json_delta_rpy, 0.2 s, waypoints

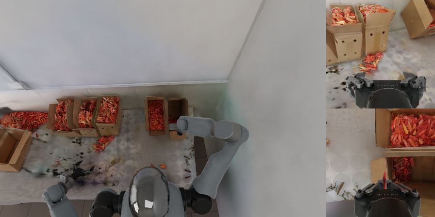R 503 -192 221, 31 4 -95, 95 -1 31, 8. L 302 467 192, 76 -31 -57, -38 -93 0, 102. Camera -84 -37 1446, 55 -4 -83, -6 -100 1

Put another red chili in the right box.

{"right": {"position": {"x": 68.0, "y": -13.7, "z": -24.6}, "rotation": {"roll": -0.4, "pitch": -3.8, "yaw": 1.6}, "grip": 0.05}}
